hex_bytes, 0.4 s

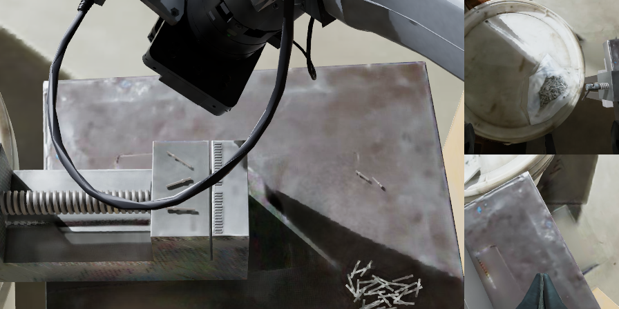R -38 636 408, -41 89 19, 40 -1 92, 1. L -348 397 276, 2 87 49, 100 -1 -2, 98. Camera 707, 1 88 47, 100 -1 0

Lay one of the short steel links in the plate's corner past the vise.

9FD6D29777FC84E83BFFF800800800800800800000
